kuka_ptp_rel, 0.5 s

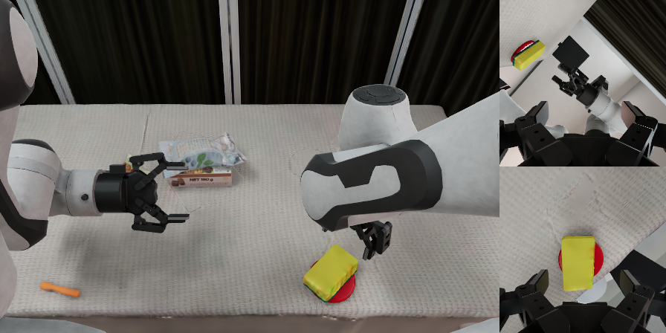R joints 19 -21 -9 -168 -6 140 14, 295 -192 129, -12 -3 -99, -68 -73 10, 85. L joints -1 16 20 -150 -76 81 -12, 351 111 191, 4 -100 0, 70 3 72, 85. Camera -112 -25 837, 63 2 -77, 3 -100 0

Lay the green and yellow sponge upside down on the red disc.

R: PTP_REL {A1 0.00, A2 0.48, A3 0.00, A4 0.44, A5 0.00, A6 -0.05, A7 0.00}
R: GRIP(85.0)
L: GRIP(85.0)
